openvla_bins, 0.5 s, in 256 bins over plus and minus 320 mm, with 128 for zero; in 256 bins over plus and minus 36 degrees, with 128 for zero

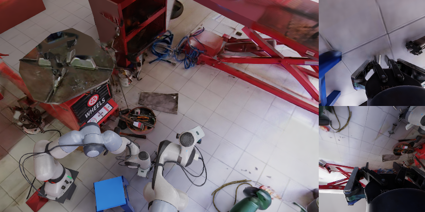R 181 197 1510, 15 11 98, -96 -21 17, 88. L -106 536 1974, 1 57 82, 85 -43 29, 36. Camera 1252, 0 -57 -82

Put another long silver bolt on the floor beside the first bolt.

128 128 128 128 128 128 255 128 106 97 128 127 128 104
